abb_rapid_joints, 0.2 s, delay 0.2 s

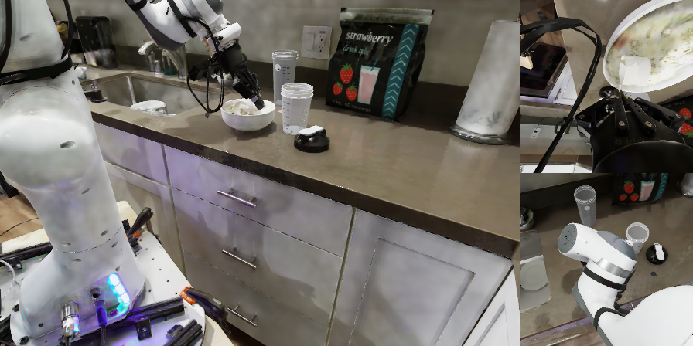R joints -10 -5 38 -132 -39 121 110, 492 123 95, 26 -52 -81, 86 51 -5, 3. Camera -23 -498 352, 55 66 -51, 77 -64 0
MoveAbsJ [-10.3,-5.0,38.3,-132.1,-39.2,121.2,110.4], vmax, fine, tool0;
g_MoveTo 2.9;

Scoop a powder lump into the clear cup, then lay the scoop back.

MoveAbsJ [-10.6,-4.9,38.5,-132.2,-39.3,121.5,110.5], vmax, fine, tool0;
g_MoveTo 21.3;
